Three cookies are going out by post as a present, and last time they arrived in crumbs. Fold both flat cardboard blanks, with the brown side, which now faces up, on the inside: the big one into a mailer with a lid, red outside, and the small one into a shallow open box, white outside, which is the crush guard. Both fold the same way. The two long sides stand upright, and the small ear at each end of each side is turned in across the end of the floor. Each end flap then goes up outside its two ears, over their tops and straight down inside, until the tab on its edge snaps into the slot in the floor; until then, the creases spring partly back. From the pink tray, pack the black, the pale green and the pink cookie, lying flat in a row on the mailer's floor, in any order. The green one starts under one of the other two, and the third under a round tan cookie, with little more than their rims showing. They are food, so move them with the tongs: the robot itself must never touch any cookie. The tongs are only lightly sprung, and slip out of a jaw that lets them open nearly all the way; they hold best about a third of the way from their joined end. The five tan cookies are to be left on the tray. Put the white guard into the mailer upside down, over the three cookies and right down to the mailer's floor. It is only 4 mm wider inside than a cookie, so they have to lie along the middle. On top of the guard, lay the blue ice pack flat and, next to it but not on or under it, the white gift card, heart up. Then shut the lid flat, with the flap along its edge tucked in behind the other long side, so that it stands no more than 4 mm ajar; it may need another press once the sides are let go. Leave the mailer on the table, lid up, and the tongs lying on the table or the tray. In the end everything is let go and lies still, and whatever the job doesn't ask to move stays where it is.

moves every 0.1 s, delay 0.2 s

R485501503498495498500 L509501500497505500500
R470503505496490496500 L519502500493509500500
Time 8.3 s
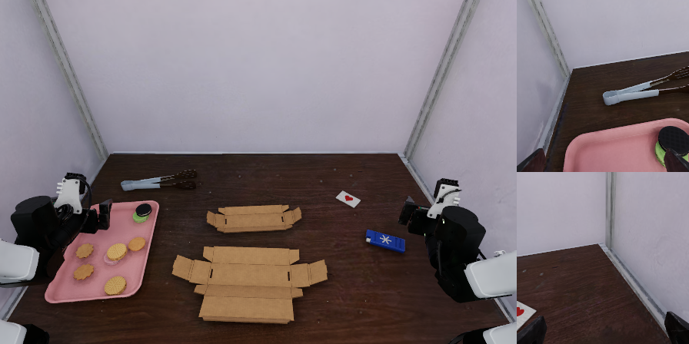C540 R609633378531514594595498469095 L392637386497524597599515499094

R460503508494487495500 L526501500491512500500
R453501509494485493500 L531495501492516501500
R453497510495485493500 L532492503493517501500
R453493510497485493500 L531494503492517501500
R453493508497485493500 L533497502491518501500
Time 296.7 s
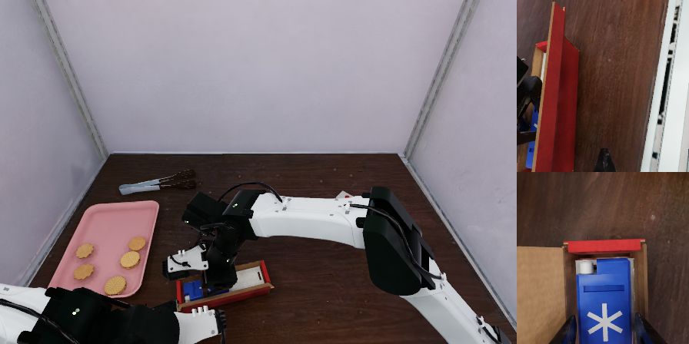C540 R471657335461591490475500597047 L475647308555572542523534409000

R500506499
R501506499
R501506499
R501500499
R501495499
R501489499
R501484499
R500479500
R500477500
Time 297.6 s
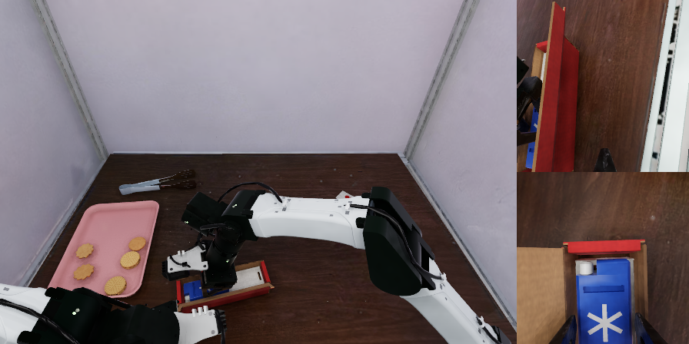C540 R471656334461592490475500597047 L475647308555572542523534409000

R507475511
R513474523
R519472533
R517480529
R527492529497503497500
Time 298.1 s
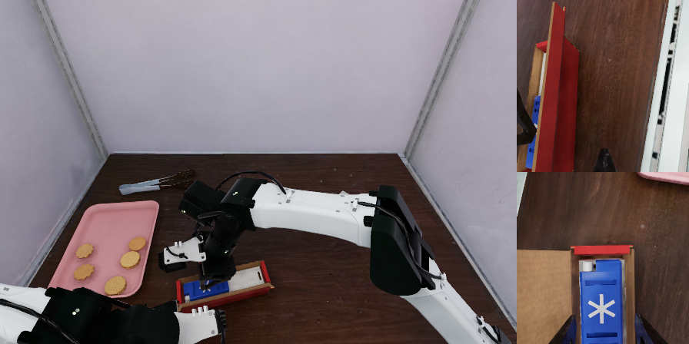C540 R471648336460591491473498596047 L475647308555572542523534409000

R534502524495505496500
R540504524495507495500
R533497519496506498500
R530486525498507501500
R530482526499508502500
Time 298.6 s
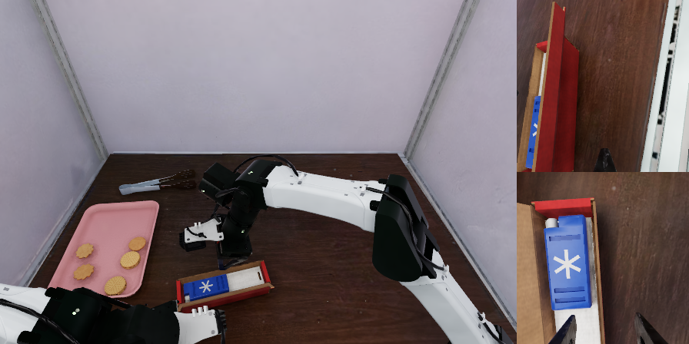C540 R481649347465593492479501598047 L475647308555572542523534409000

R535486528499509501500
R529489523499508501500
R530491524499509501500
R531491525500509500500
R536492528499510500500
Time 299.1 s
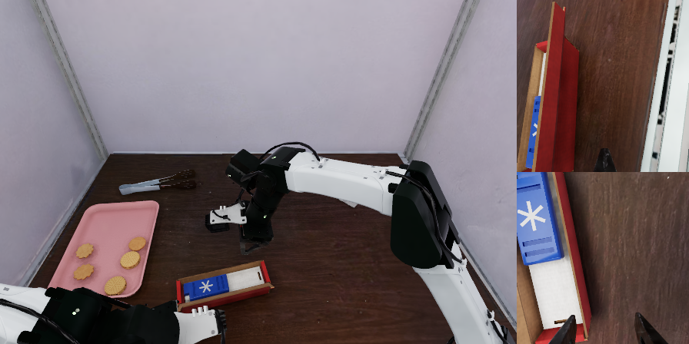C540 R493647356466594494490502599047 L475647308555572542523534409000

R530491525500509500500
R532491526500510500508
R533492525500510499508
R538493528500511499505
R531492524500509499500
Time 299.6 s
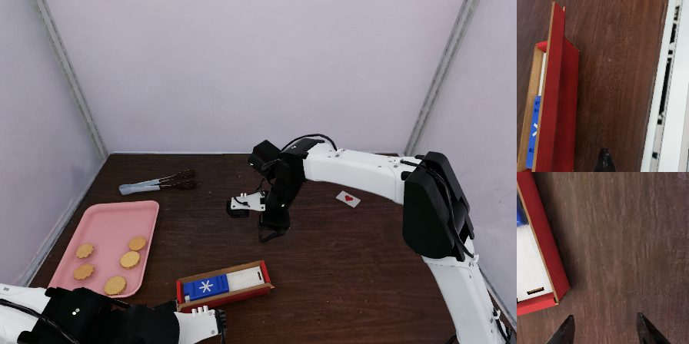C540 R504648365468595497501504600052 L475647308555572542523534409000

R535492525500510498512
R535493525500510498512
R540493526500511497508
R535493520499509498500
R538493521499509497500
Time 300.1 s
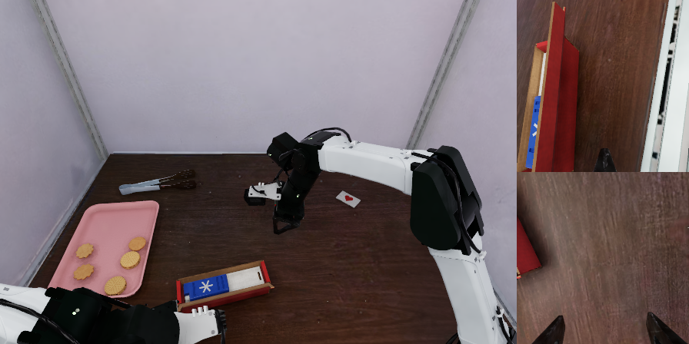C540 R515648374469595501512503599065 L475647308555572542523534409000

R539494520498509497500
R543495522498510496500
R537494518498509497500
R537494520499509497500
R536494520499509497500
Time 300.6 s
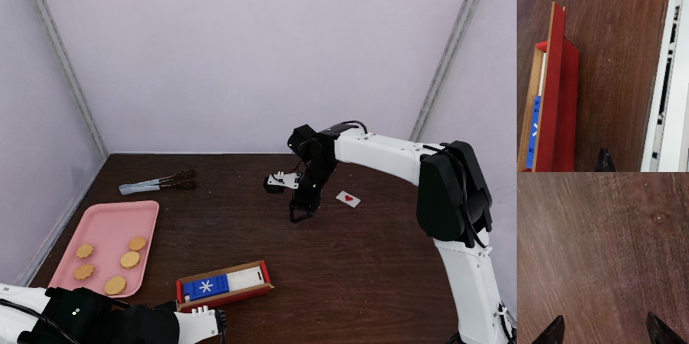C540 R527648383472596504524503597065 L475647308555572542523534409000

R540494524499510496500
R534494521499509497500
R535495524499509497500
R536500523497509496500
R540503526496510496500
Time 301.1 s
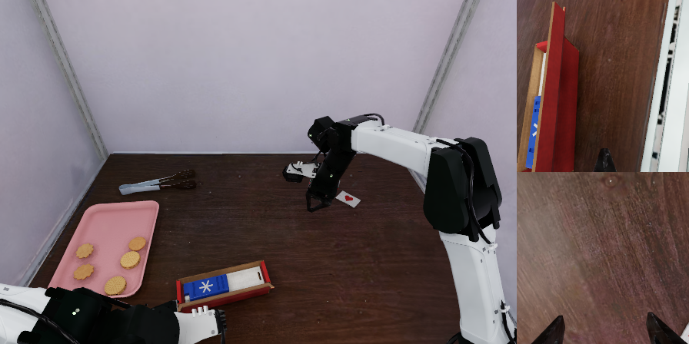C540 R540647391475597508536502593065 L475647308555572542523534409000

R535507521496509496500
R538510519495510495500
R538509518495510495500
R541506524495511496500
R535506519495509496500
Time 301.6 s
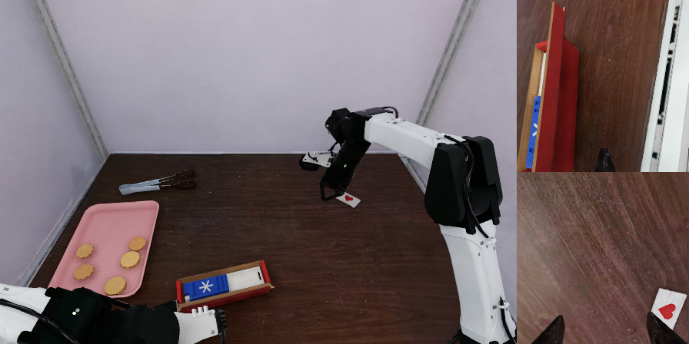C540 R551646400479597511546500589065 L475647308555572541523534409000

R538509519495510496500
R538512516494510496500
R539513519494511496500
R535512516494510496500
R529519509494510496500
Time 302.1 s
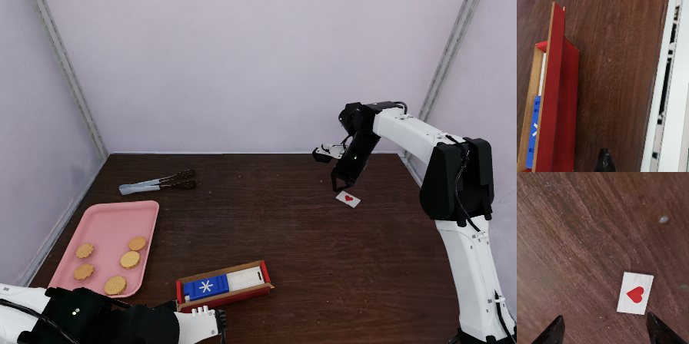C540 R562646409483598513555499584065 L475647308555572541523534409000

R520524500494509497500
R514525497494508498500
R511527498495508498500
R511521502497508499500
R511520503497508499500
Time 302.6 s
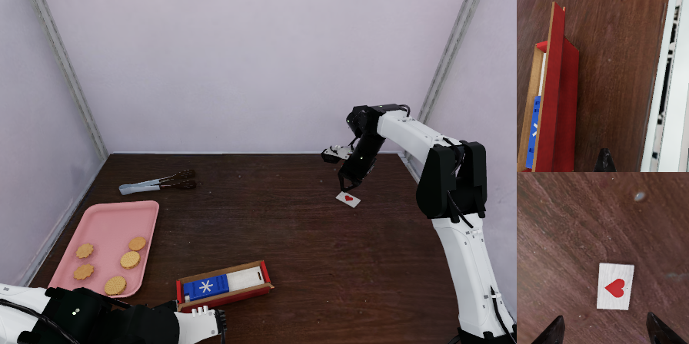C540 R570652413487599511560499580065 L475647308555572541523534409000

R511519502497508499500
R511519502497508499500
R512522501496508498500
R512521500496507498500
R512519500496507499500
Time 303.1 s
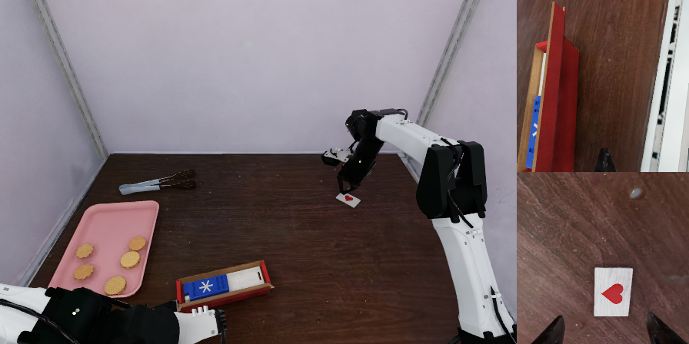C540 R570655414488599512563498577065 L475647308555572541523534409000

R511518499495506499500
R511516498495505499500
R510515498496505499500
R509513498496505499500
R509512498496505499500
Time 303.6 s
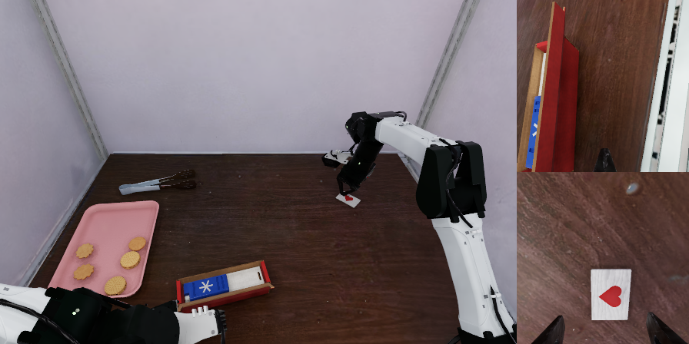C540 R571657414489599512565498576065 L475647308555572541523534409000

R508511498496504499500
R506509498497503500500
R503503498
R500498498
R499497498
